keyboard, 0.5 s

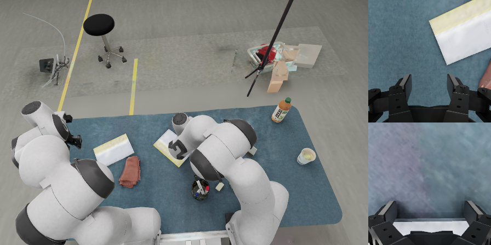R -1 1184 585, 11 99 13, 74 0 -67, 84. L -555 958 451, 1 100 0, 99 0 10, 45. Camera 1192, -2 85 52, 100 2 0

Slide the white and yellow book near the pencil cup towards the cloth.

R> a5 s12 e4
